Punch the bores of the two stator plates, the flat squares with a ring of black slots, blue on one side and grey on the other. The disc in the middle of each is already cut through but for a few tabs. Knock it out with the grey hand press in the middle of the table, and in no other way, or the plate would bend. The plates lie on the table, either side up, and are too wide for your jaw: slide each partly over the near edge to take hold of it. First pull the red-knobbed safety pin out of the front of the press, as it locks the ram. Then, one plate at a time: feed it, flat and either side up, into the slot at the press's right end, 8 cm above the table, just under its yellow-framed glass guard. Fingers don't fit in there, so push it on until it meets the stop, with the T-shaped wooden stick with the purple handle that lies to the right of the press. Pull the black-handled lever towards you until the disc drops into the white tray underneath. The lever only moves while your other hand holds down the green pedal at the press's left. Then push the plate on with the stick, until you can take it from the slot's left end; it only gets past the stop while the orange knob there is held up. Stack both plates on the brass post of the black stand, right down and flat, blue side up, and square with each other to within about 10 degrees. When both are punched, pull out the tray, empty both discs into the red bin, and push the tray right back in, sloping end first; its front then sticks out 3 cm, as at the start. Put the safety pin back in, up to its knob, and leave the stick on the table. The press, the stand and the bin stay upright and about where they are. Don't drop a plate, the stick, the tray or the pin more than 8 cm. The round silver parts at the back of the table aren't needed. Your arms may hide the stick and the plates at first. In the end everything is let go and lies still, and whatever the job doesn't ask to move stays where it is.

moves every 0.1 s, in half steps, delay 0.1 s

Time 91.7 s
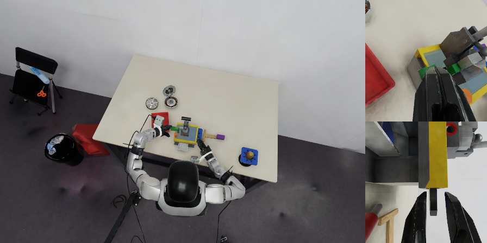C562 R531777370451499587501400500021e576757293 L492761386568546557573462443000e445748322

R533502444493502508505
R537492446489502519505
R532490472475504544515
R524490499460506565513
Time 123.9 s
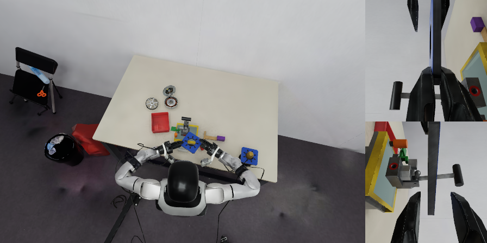C562 R529751359419499559501400499035e585735294 L509752356595501532499600500007e433747308

R500502500500500500465
R500502500500500500481
R500498500502500500494
R500498500500500500494
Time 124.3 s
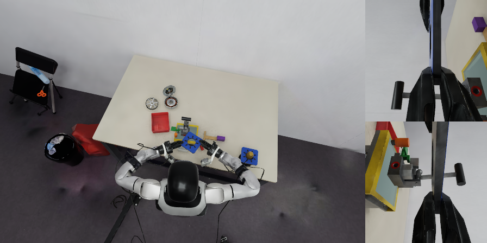C562 R529752359419500559500400500007e585735294 L509751356595500532500600500007e433747308

R498498500500500500494
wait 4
L502502500500500500525
L502502500500500500525
L500500500500500500517
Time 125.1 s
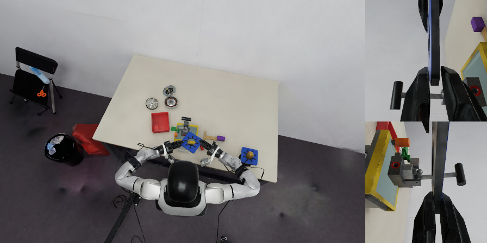C562 R529752359420500559500400500007e585735294 L509752356595500532500600500020e433747308

hold
hold
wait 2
R522498507 L479500491
R543498513 L457502485
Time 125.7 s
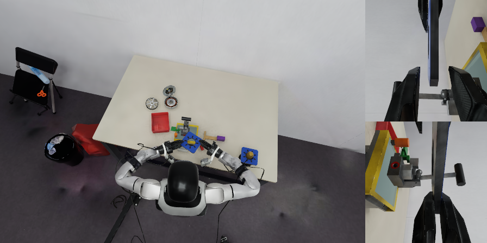C562 R529752359420500559500400500007e585735294 L508752356595501533499600500029e433746308

R580504503502518500494 L451502479479496491508
R604512490500536500494 L456502477461492482508
R623516472500554500494 L477502481436482474517
R624508468504560502494 L493504486422476469513
